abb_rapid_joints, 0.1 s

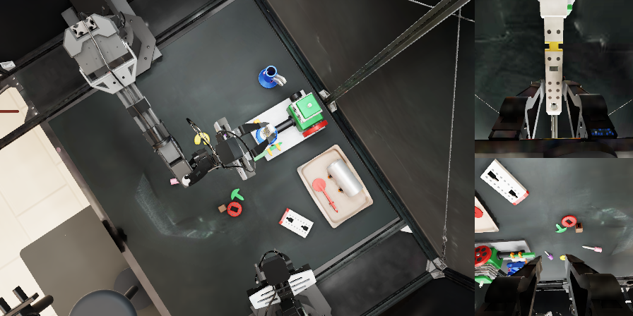R joints -5 -52 52 -6 55 6, 43 -246 195, 10 56 -82, -99 16 -1, 26. L joints -3 25 4 -94 -85 62, 203 10 226, 99 -6 -10, 6 100 1, 20. Camera 92 -31 1059, 2 3 -100, 84 -55 0
T_ROB_R: MoveAbsJ [-4.7,-51.5,52.2,-5.7,55.2,5.8], vmax, fine, tool0;
T_ROB_R: g_MoveTo 26.1;
T_ROB_L: MoveAbsJ [-3.0,25.2,3.8,-93.6,-84.9,62.2], vmax, fine, tool0;
T_ROB_L: g_MoveTo 19.8;

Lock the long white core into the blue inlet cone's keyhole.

T_ROB_R: g_MoveTo 26.2;
T_ROB_L: MoveAbsJ [-2.4,26.3,3.5,-93.8,-84.7,61.1], vmax, fine, tool0;
T_ROB_L: g_MoveTo 0.0;
